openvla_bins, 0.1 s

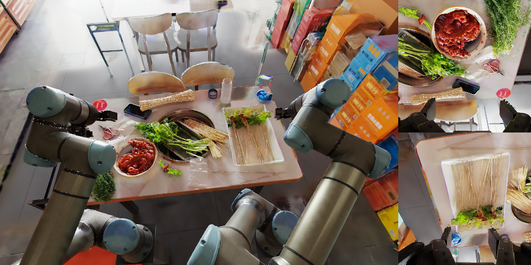R 339 -60 841, 1 12 99, -100 -3 1, 53. L -368 -51 820, 0 7 100, -100 4 -1, 88. Camera 1067, -3 -56 -83

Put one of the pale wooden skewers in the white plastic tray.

116 139 139 124 136 148 43 128 128 128 128 128 128 255
